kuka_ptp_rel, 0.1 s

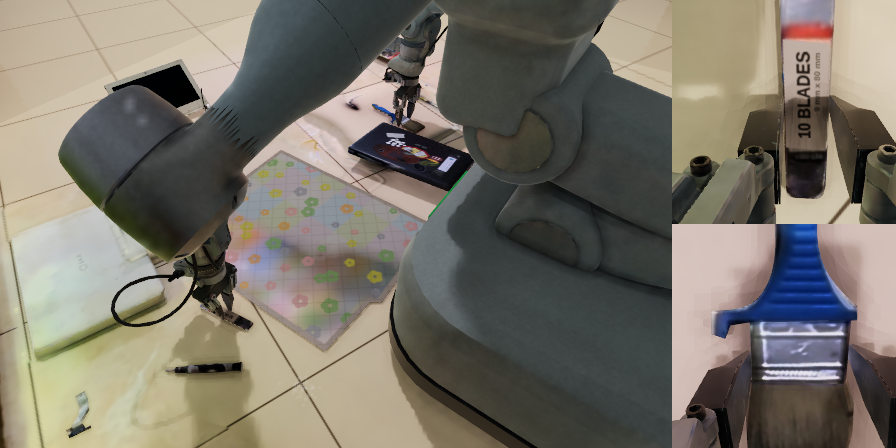R joints -12 37 -74 60 112 -35 11, 375 -454 17, 0 1 -100, -12 -99 -1, 50. L joints 33 -33 47 -79 -109 35 -32, 310 367 17, 0 -1 -100, 14 -99 1, 22. Camera -158 628 775, 41 -56 -72, -81 -59 0

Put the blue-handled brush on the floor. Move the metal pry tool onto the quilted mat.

R: PTP_REL {A1 0.12, A2 -0.15, A3 0.06, A4 0.13, A5 0.06, A6 -0.06, A7 0.00}
R: GRIP(8.3)
L: GRIP(0.0)
